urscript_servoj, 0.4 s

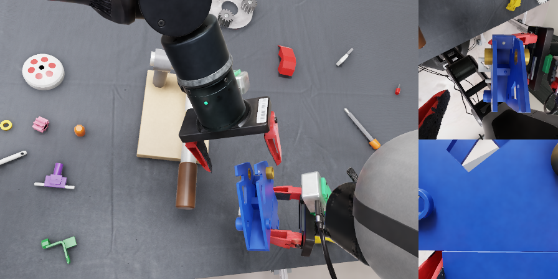R joints 0 135 -17 -82 -54 65, 189 -4 222, 23 90 -38, 87 -36 -33, 64. L joints -49 147 -56 -40 61 -66, 253 49 309, -49 -48 -73, -9 -80 59, 91. Camera 153 198 700, 31 -25 -92, -10 -97 24
servoj([0.0077, 2.3566, -0.3025, -1.4284, -0.9488, 1.1308]) # right
rq_move(76) # right
servoj([-0.8516, 2.5691, -0.9846, -0.6901, 1.0660, -1.1482]) # left
rq_move(0) # left

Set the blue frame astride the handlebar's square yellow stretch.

rq_move(189) # right
servoj([-0.8506, 2.5681, -0.9819, -0.6799, 1.0607, -1.1504]) # left
rq_move(9) # left
